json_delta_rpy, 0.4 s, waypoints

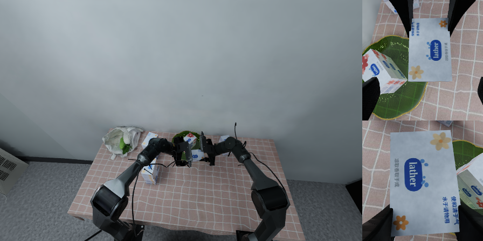R 374 -64 179, 14 57 -81, 96 11 24, 55. L 348 30 235, 30 -52 -80, -95 -15 -26, 99. Camera -43 29 962, 65 4 -76, 7 -100 1

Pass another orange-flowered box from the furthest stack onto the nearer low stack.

{"right": {"position": {"x": -3.2, "y": 3.5, "z": 7.2}, "rotation": {"roll": 0.5, "pitch": 0.0, "yaw": 1.6}, "grip": 0.14}, "left": {"position": {"x": -3.2, "y": -4.7, "z": -1.3}, "rotation": {"roll": -0.3, "pitch": 0.1, "yaw": -0.6}, "grip": 1.00}}
